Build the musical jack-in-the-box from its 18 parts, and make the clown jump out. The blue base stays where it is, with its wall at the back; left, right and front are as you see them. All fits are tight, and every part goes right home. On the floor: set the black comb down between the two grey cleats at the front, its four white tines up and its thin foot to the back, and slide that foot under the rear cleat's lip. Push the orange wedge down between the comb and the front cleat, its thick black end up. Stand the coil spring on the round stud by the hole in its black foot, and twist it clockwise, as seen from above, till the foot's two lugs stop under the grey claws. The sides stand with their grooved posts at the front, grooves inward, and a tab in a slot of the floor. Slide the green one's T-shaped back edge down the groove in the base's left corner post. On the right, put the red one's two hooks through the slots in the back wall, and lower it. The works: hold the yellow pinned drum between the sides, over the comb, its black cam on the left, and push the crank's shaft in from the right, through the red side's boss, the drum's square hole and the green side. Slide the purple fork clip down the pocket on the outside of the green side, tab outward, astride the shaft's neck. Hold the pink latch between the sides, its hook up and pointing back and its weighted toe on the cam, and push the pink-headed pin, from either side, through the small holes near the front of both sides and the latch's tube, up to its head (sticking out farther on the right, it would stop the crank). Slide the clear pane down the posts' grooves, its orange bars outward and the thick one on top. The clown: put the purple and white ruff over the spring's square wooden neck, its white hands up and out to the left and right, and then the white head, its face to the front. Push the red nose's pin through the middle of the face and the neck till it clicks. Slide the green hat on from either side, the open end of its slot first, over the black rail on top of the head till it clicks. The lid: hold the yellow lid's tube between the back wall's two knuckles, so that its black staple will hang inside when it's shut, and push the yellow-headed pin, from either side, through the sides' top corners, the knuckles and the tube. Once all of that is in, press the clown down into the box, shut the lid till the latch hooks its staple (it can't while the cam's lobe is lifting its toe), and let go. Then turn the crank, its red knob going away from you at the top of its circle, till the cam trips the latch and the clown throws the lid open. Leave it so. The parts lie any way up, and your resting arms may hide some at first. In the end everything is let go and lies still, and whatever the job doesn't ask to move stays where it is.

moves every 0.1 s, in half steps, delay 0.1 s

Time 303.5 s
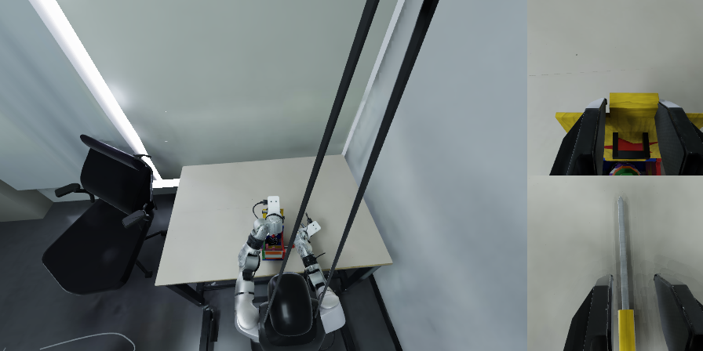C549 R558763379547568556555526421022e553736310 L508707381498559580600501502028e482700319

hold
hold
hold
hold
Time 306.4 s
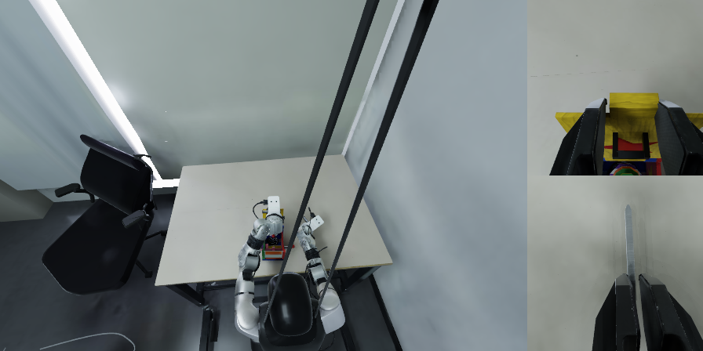C549 R562760386547567557558526422004e554731314 L508707381498559581600501502028e482700319

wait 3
R496488499512494497497 L501502498
R491480499524490490497 L500506497
R484464498543480482497 L501510496500502500500
R483452500553472474497 L501514496
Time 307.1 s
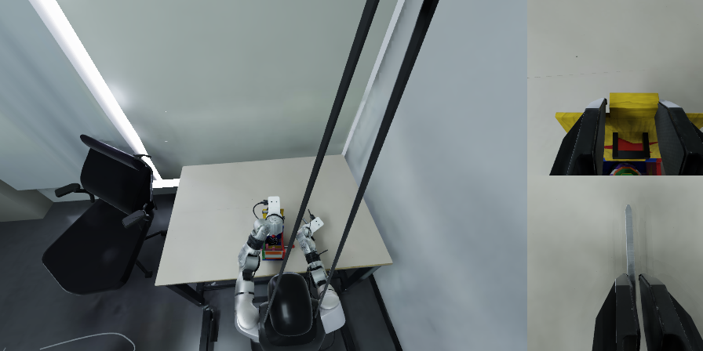C549 R562760385546562563561530426004e556734311 L508707381498559581600502502028e482701319

R477444501558464471497 L501512496
R480444500556462467497 L501512496
R478452499553458464497 L500512497
R478458496550456462497 L501510498
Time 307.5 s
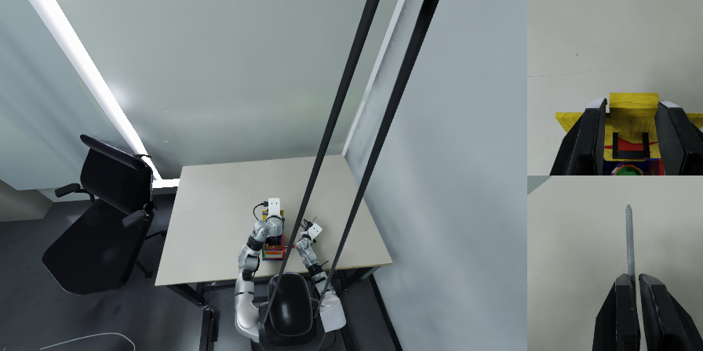C549 R559753384538531587579537452004e561741302 L508709380498558581600502501028e481703319

R480464493547454460497 L501510498
R481468491542454459497 L500508500
R485478489536454457497 L500510500
R487482488531454454497 L500510500e507516500
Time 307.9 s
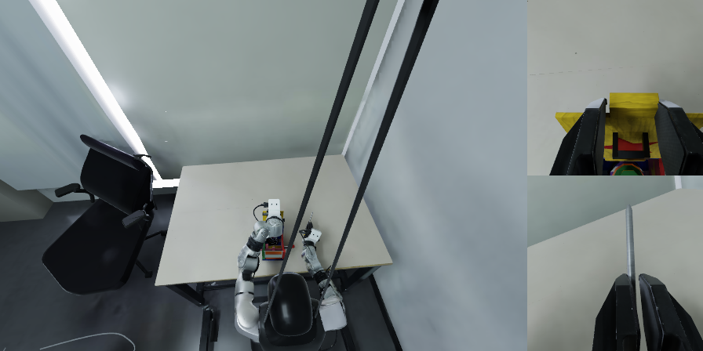C549 R556747383515499599596525486004e567742297 L508710380498559581600502501028e481704319

R488488486527454453497 L500510500e507516500
R488492486524454450497 L496508502
R489498485518454451497 L497508500
R488498486515454449497 L500510500
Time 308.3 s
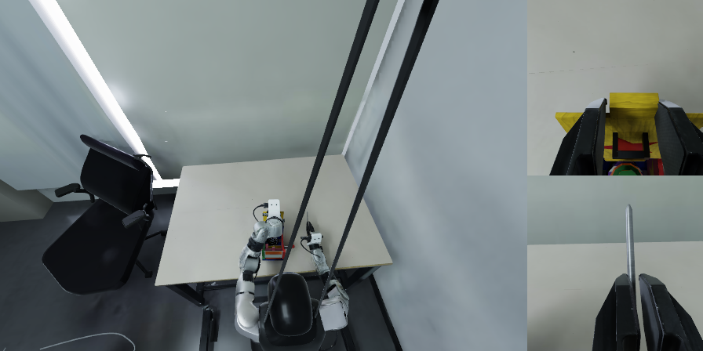C549 R552744382483483597599498517004e572740296 L508711380499559581600501501028e482706319

R488496486510452448497 L500510500
R488500486509454447497 L499510502
R486504485503456448497 L499510502
R486506485500458446497 L500510500
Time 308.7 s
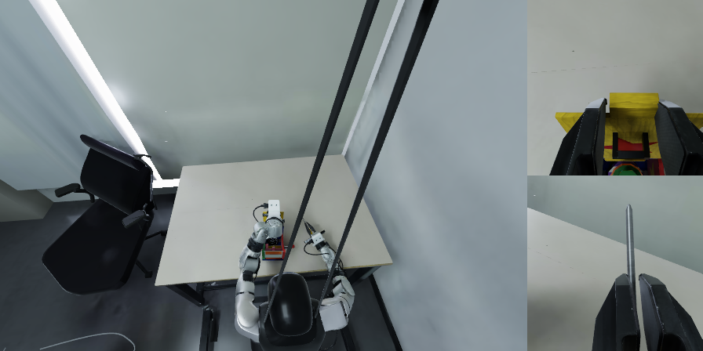C549 R548743379449487585583466544004e577735299 L508712380499559581600501500028e482706318

R485506487496458445497 L500508500
R482506487493460445497 L500506500
R483506490488462445497 L500506500
R479506488485464442497 L500506500
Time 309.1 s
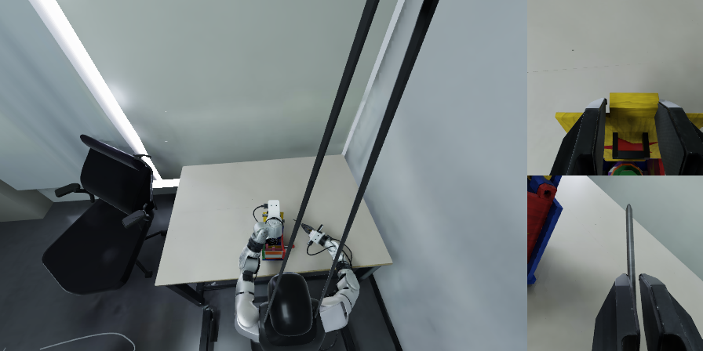C549 R544743377427509567552443564004e581728304 L508713380499559581600501500028e482707318

R472504487482466443497 L500506500
R469506488480468443497
R473504490481476451497
R482502494484482461497
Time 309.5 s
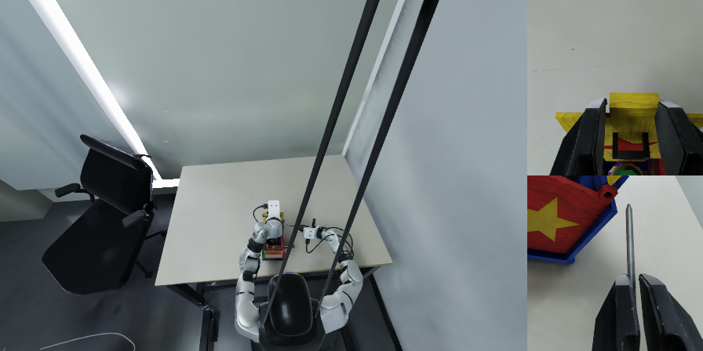C549 R536743374422542546513438578004e582719309 L508713380499559581600501501028e482707318

R497502498489494477497
R508500503494500491497
R509496504
R510492510
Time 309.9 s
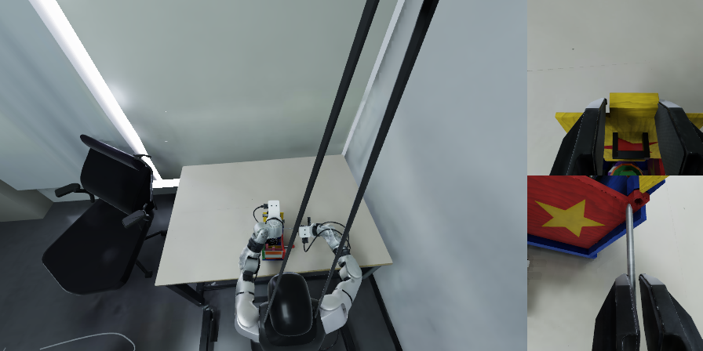C549 R534744372426556537498443582004e581716311 L508713380499559581600501501028e482707318

R509490509502504504497
R509488509502504504497
R505488506
R505494506
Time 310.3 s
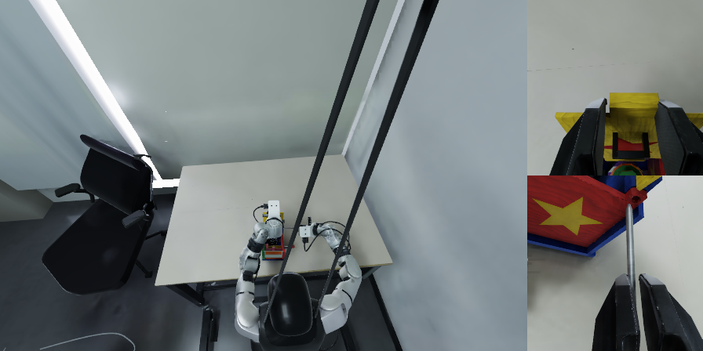C549 R535744373426555538499443582004e581716311 L508713380499559581600501501028e482707318

R505496504
hold
hold
hold
